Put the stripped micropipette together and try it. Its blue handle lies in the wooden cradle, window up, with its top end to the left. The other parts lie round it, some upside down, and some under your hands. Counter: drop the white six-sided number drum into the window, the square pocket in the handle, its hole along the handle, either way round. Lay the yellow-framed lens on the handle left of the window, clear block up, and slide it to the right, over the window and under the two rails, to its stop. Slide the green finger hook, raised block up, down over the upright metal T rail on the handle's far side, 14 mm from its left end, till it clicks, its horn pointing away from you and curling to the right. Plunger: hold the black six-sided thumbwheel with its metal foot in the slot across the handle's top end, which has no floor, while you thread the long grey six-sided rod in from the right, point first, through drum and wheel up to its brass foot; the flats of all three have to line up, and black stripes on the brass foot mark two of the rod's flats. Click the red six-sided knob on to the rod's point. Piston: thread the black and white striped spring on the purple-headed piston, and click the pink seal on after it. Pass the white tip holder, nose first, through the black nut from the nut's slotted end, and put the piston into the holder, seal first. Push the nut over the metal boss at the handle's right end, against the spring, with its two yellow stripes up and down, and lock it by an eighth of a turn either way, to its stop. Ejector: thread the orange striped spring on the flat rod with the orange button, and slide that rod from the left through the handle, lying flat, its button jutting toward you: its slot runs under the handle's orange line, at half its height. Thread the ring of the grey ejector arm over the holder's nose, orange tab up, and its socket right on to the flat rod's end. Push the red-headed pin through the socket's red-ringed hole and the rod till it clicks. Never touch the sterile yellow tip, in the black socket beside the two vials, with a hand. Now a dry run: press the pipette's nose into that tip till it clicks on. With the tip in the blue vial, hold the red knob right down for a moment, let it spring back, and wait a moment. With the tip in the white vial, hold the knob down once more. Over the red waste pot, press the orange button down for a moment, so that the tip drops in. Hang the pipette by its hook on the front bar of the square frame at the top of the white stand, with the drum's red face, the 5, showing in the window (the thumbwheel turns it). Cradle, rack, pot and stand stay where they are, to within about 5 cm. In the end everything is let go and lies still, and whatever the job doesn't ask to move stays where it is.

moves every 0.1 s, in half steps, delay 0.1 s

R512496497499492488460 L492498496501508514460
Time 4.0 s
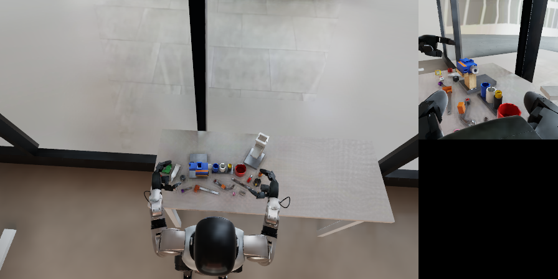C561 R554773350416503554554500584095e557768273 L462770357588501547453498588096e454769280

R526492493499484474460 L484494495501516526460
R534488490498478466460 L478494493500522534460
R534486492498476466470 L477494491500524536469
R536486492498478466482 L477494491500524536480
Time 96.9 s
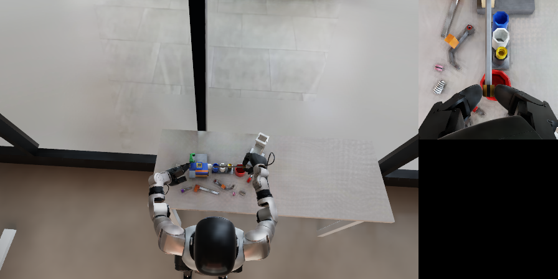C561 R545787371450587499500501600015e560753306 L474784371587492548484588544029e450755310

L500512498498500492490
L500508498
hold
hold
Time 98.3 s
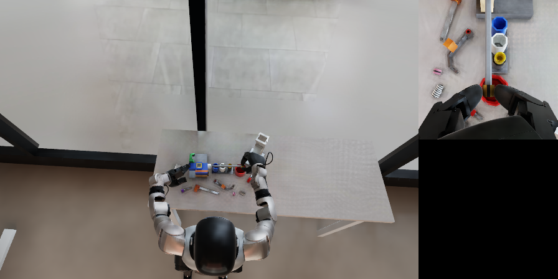C561 R543786371450587500500500600015e559753307 L474787371587490548486590542029e451754311

R490504499
R488504499
R486504499
R490502499
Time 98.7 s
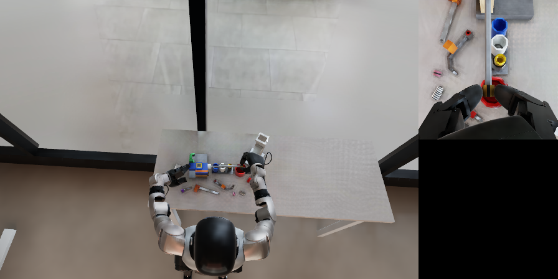C561 R541786371450587500500500600015e559754307 L474787371587490548487590542029e451754311

R494502498
R496502500
R498502498
R498504498
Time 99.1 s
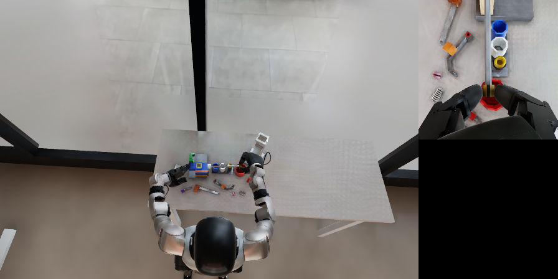C561 R541786371450587500500500600015e558754307 L474787371587490548487590542029e451754311

hold
hold
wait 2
R486502499
R472502498
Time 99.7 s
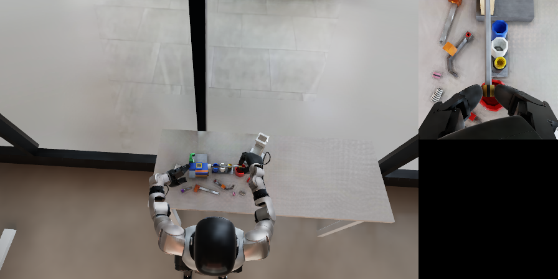C561 R540786371451587500499500600015e558754307 L474787371587490548487590542029e451754311

R462500498
R458498498
R474498499
R480496501
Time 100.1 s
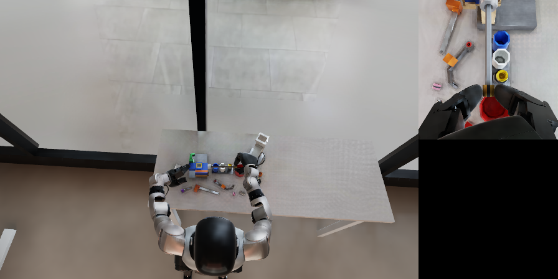C561 R534787371450587499499501600015e555755307 L474787371587490548487590542028e451754311

R482496501
R482496503
R486498503
R490498503
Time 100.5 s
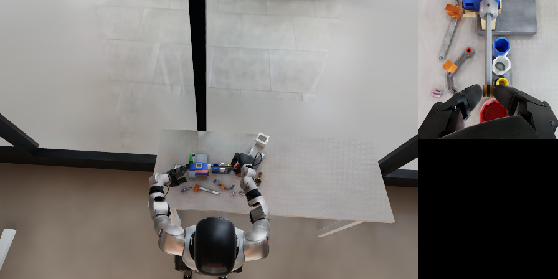C561 R530787371451587499499500600015e553756308 L474787371587490548487590542028e451754311

R490498501
R490498501
R488498501
R488496503
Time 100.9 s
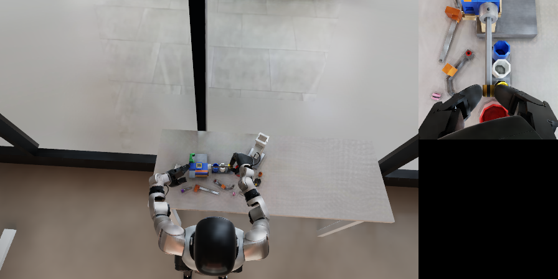C561 R529787370451587499500501600015e552756308 L474787371587490548487590542028e451754311

R488496503
R486496501
R488498501
R488498501
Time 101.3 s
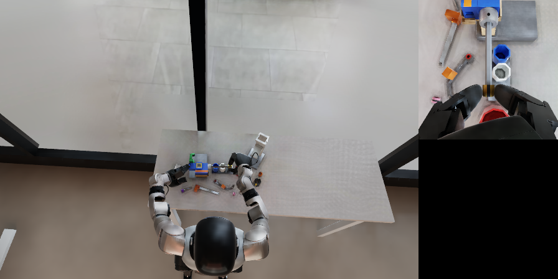C561 R527787370451587499500501600015e551756308 L474787371587490548487590542028e451754311

R484496503
R488496503
R494498502
hold
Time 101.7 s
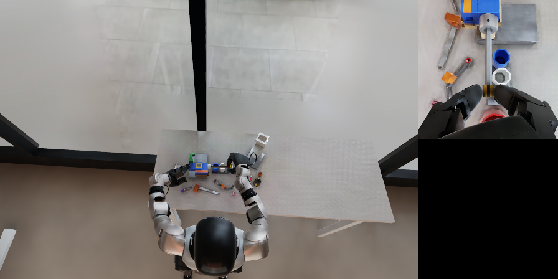C561 R525787371451587499500500600015e550756308 L474787371587490548487590542028e451754311

hold
R484498501
R472498500502502500490
R464498498
R466498500
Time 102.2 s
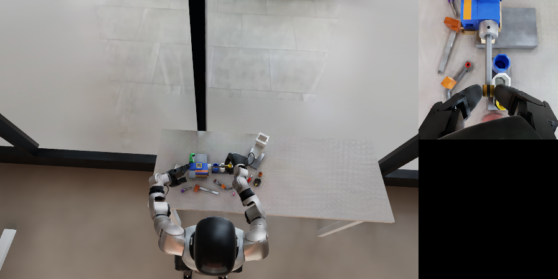C561 R522787370450587500500500600015e548756309 L474787371587490548487590542028e451754311

R472498502
R482498501
R486500501
R486500501
